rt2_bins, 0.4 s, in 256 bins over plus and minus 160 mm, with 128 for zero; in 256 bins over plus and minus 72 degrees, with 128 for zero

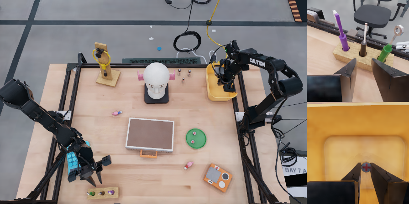R 241 -352 48, -1 25 -97, 100 0 -1, 15. L -261 234 78, -73 -34 -60, -42 91 -1, 23. Camera -308 -17 1031, 40 2 -91, 1 -100 -1

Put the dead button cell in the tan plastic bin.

0 128 128 120 128 128 128 255 128 128 128 128 128 128 181
